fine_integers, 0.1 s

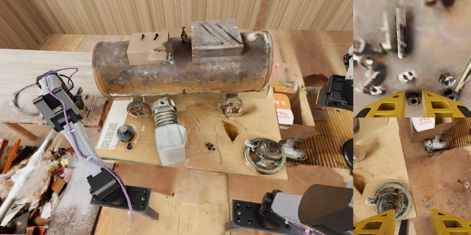R 254 -350 297, 43 -10 -90, -20 -98 1, 29. L 392 624 -43, 10 3 -99, 23 -97 -1, 12. Camera -90 -20 694, 54 14 -83, 14 -99 -7
25431,-35007,29693,29928,-3007,6934,2930,39157,62435,-4258,-30985,-3653,-1579,1182

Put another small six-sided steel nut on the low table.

25419,-34979,29720,29946,-2993,6926,2897,38987,62222,-4315,-31085,-3672,-1553,762
